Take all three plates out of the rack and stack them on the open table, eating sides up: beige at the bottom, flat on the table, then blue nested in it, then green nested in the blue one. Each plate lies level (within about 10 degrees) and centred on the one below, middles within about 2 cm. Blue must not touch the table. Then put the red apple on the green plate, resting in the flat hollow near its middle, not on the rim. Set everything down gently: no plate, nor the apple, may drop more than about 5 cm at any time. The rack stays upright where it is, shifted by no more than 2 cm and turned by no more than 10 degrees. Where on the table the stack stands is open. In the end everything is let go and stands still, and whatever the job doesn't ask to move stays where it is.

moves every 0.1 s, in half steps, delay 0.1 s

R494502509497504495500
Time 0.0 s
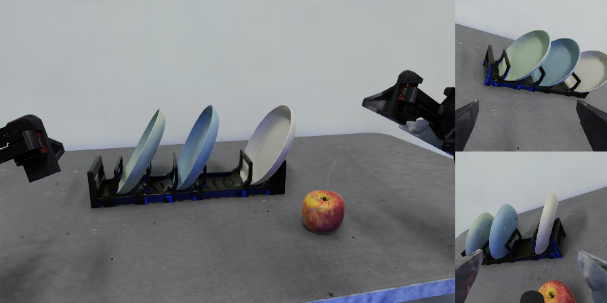C517 R557525379448512584579543543090 L442533351518518597592462490091

R490504516496508491500
R483504541493522478488
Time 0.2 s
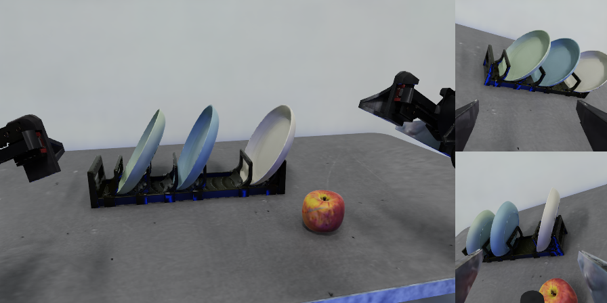C517 R555526379447515584579543543090 L442533351518518597592462490091

R474504560489532469488
R469504575488544460483
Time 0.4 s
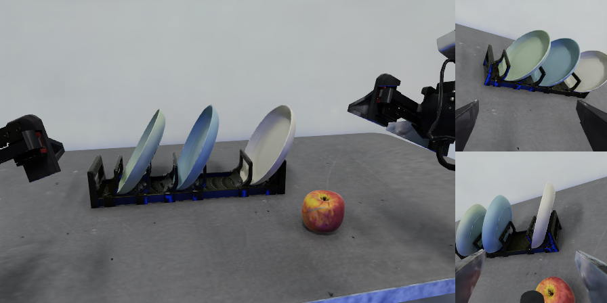C517 R552527383453523585585538537082 L442533351518518597592462490091

R467506583487550456488
R465506584486550454482
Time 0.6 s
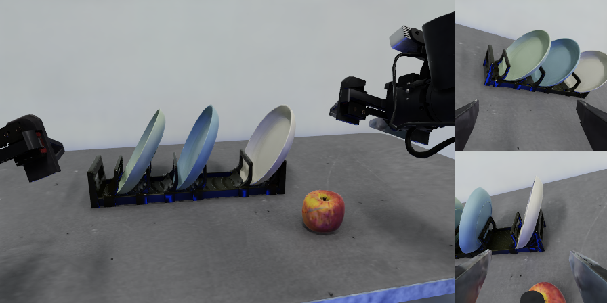C517 R547529390468534588594526524071 L442533351518518597592462490091

R465508584483550455487
R466514580481548455482
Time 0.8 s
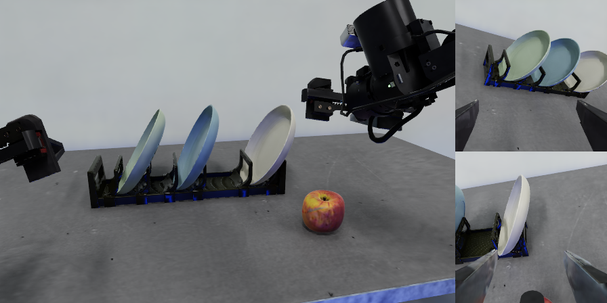C517 R542529398487542590599512508060 L442533351518518597592462490091

R466518577480548452488
R468518571480546452484
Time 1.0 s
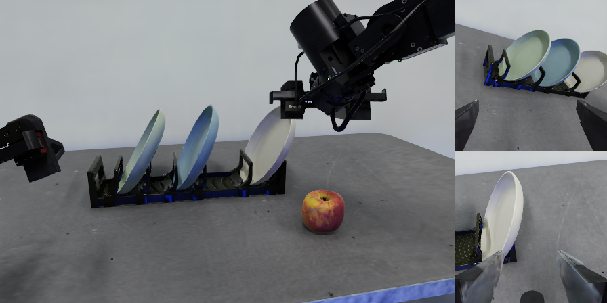C517 R537530407507549587600497494048 L442533351518518597592462490091

R471520565480544452489
R481518549482536459488
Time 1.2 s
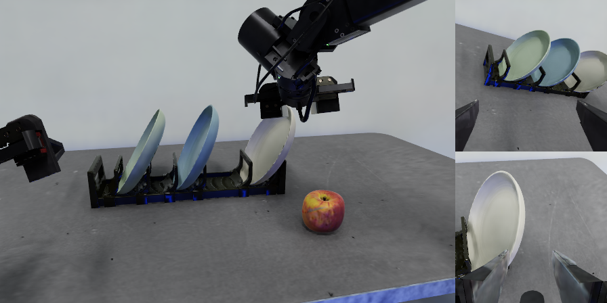C517 R532532415525552581597483481038 L442533351518518597592462490091

R490516537486530464493
R499508524492522474494
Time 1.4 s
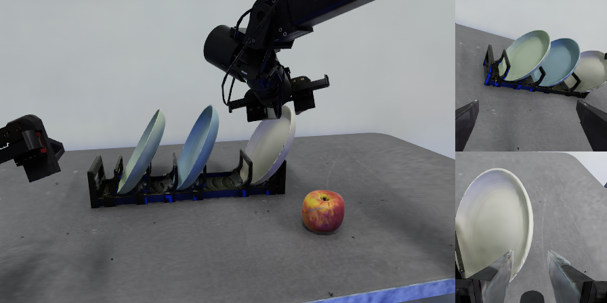C517 R529533420539553575592471473031 L442533351518518597592462490091

R505506515494516480500
R509502506497508487500
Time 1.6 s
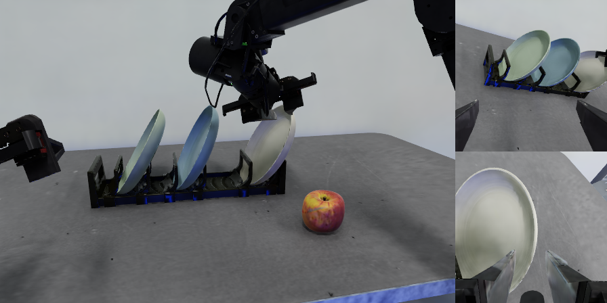C517 R528534422547553571588465468027 L442533351518518597592462490091

R510502500500504490500
R508502500500502492500
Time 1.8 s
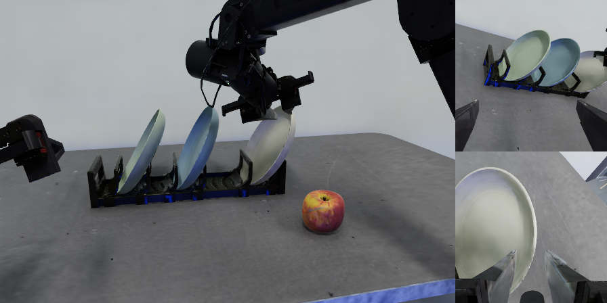C517 R528534422549553569587463467027 L442533351518518597592462490091

R506502501501502494500
R504504501501502494500
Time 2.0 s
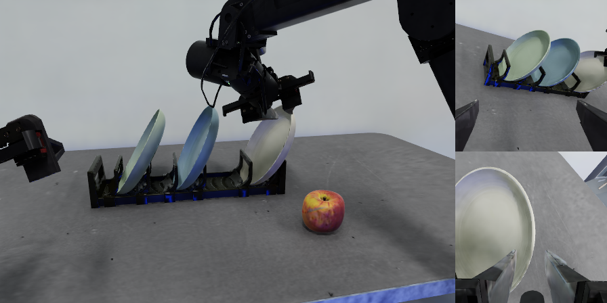C517 R528534422550552569586462467027 L442533351518518597592462490091

R504504501501502494500
R504502501
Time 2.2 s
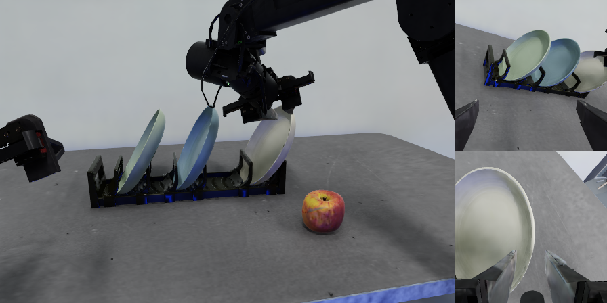C517 R529534422550552569586462466027 L442533351518518597592462490091

hold
hold
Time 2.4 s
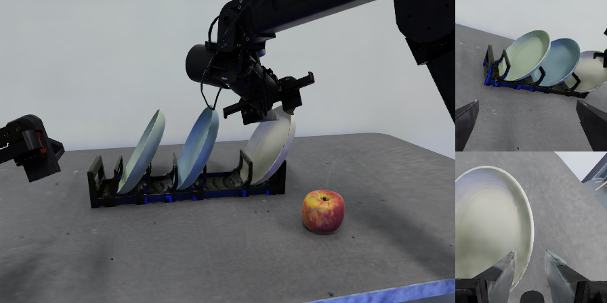C517 R529534422551551569585461466027 L442533351518518597592462490091

hold
hold
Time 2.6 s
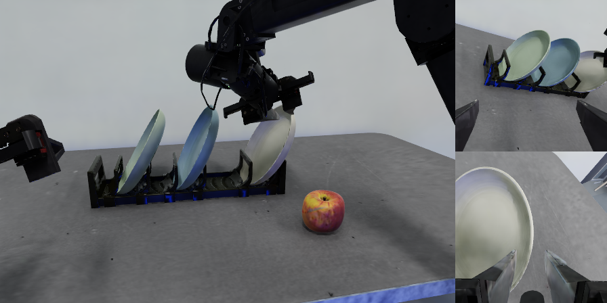C517 R529534423551551569585460466027 L442533351518518597592462490091

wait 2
R508504512
R515508524500498498500
R524516538
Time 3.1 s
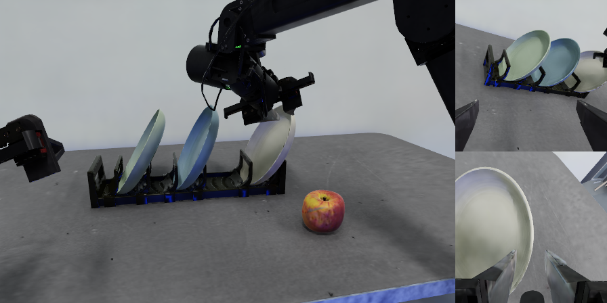C517 R530535424552551569585460465027 L442533351518518597592462490091

R528514547
R522510540500498500494
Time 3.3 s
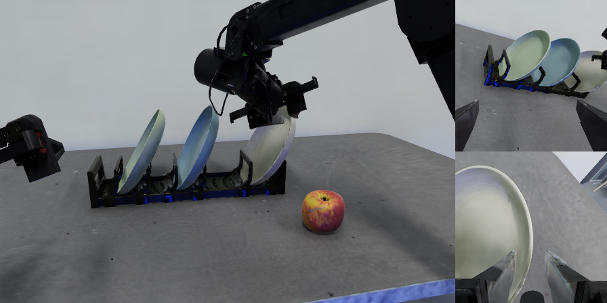C517 R533537427552550569584459466027 L442533351518518597592462490091

R512510527500498502494
R501506513500496502476
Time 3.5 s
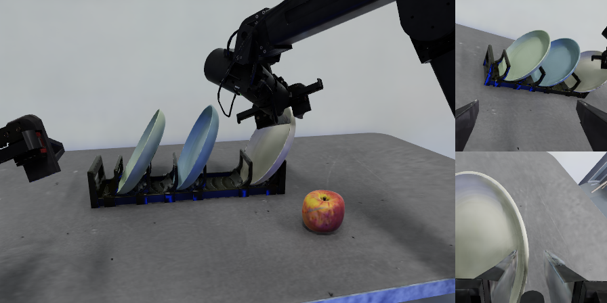C517 R536538431553549569584459465023 L442533351518518597592462490091

R497504503500496502479
R496500501500498502493
